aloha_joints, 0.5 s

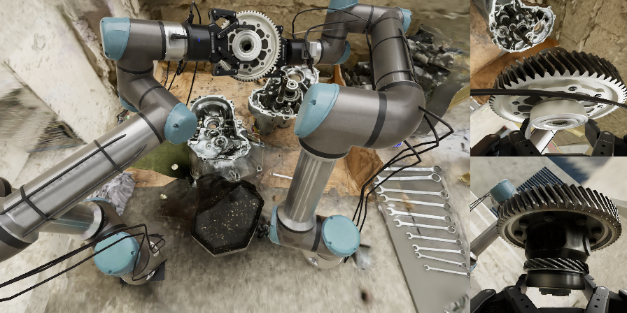R joints 72 -70 75 20 -30 -68, 468 -95 490, -16 96 21, 71 -3 70, 75. L joints 40 -102 103 -160 -110 56, 399 -87 567, 29 -90 -34, 71 -3 70, 74. Camera -135 -19 986, 48 -2 -88, -7 -100 -2
[0.691, -1.774, 1.800, -2.800, -1.927, 0.975, 0.84, 1.260, -1.221, 1.304, 0.352, -0.520, -1.187, 0.86]

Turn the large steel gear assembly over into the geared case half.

[0.665, -1.747, 1.977, -3.226, -1.887, 1.337, 0.39, 1.242, -1.229, 1.157, 0.250, -0.492, -1.428, 0.39]
